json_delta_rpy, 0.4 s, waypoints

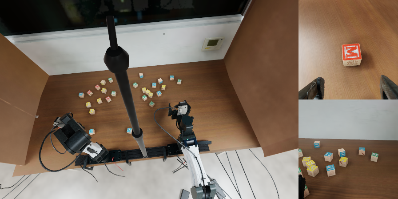R 244 -238 191, 99 5 -9, 5 -100 -1, 96. L 218 523 68, 28 74 -61, 93 -37 -2, 54. Camera -182 -36 1009, 51 -3 -86, -10 -99 -3

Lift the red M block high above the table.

{"left": {"position": {"x": 2.2, "y": 13.0, "z": 10.5}, "rotation": {"roll": 2.0, "pitch": -1.9, "yaw": 3.0}}}
